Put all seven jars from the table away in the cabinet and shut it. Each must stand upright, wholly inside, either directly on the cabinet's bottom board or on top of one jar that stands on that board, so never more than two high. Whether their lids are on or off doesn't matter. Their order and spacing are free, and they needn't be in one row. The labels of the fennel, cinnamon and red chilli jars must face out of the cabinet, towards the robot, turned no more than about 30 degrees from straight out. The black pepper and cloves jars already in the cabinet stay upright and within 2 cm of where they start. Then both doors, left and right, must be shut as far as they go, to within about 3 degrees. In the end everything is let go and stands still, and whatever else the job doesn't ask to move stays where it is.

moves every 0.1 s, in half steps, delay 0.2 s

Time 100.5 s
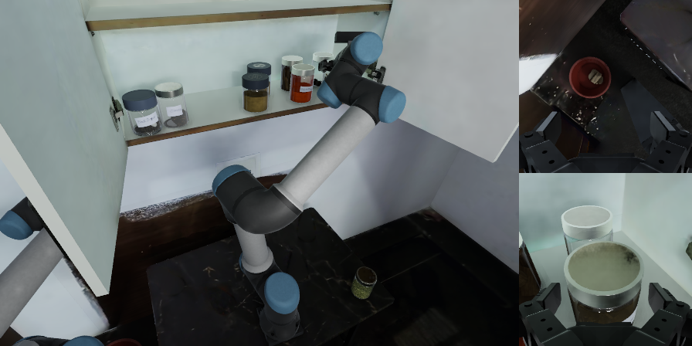C538 R567579499501546589600500498084 L347701401500600499592500462085

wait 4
R507510482498510506500
R521542437489530520500
R532584381480556537500
R529618347476570549500
R515622351478570547500
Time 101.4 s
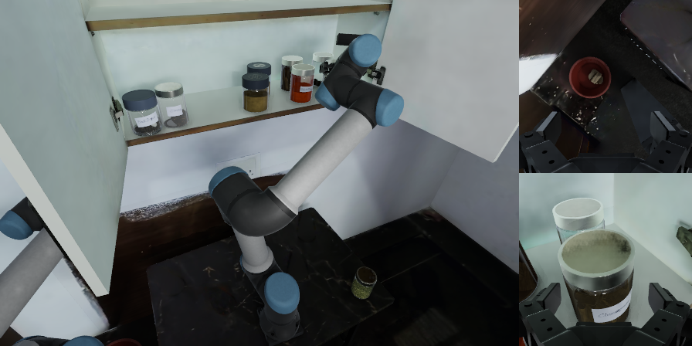C538 R569584492508549587599507487084 L347701401500600499592500462085

R505594390484552533500
R501546446491526516500
R501514486498508504500
hold
hold
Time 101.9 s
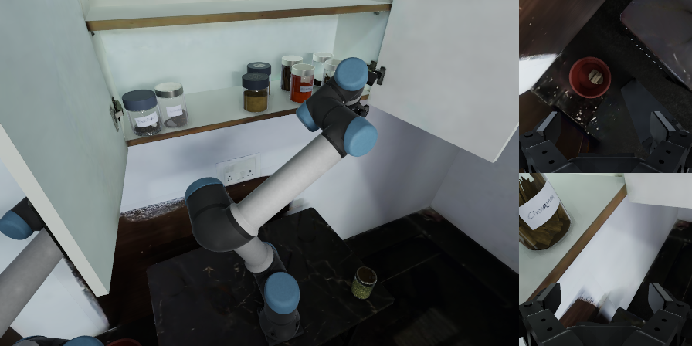C538 R572602468525564573582527449084 L347701401500600499592500462085

hold
hold
R512514497498504504500
R547546490495514514500
R593598476491532526500
R636652458488550537500
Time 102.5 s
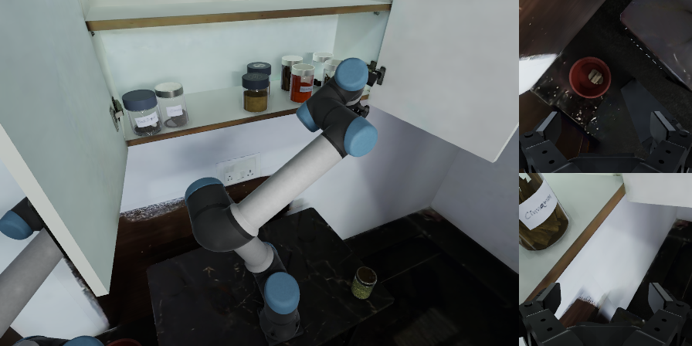C538 R573604468525565572580528447084 L347701401500600499592500462085

R661700432484566547500
R671738404481578555500
R609664429488554537500
R598678413486558537500
R590710386484568541500
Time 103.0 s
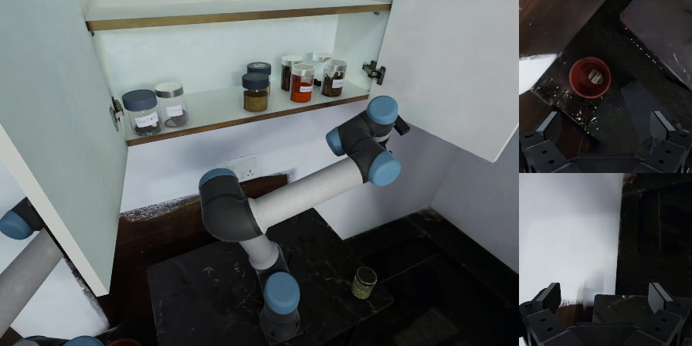C538 R603642455529580552539540417084 L347701401500600499592500462085

R577688398484562537500
R551688388484562535500
R532704371482570537500
R525682385486562533500
R501664390485560529500
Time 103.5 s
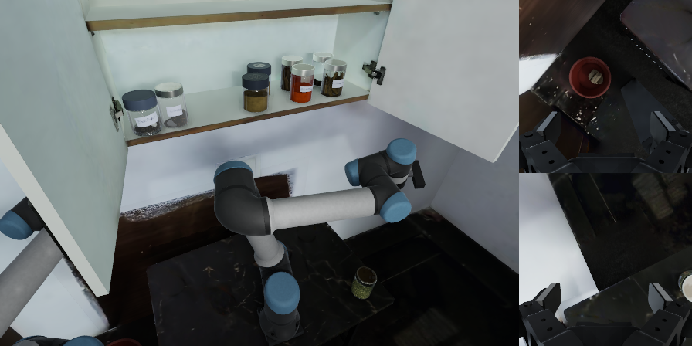C538 R619683433524593530487533407084 L347701401500600499592500462085

R481666387483560529500
R461710356476576537500
R452666382481562529500
R454620414485548523500
R466574448489530514500
